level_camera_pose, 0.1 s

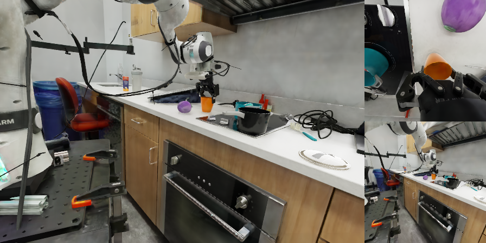R 152 147 986, 18 97 15, -67 1 74, 78. Camera 201, 2 26 96, 100 -6 0
R538537496518597515433501574078

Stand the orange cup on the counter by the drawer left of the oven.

R540537498519597517433500574038
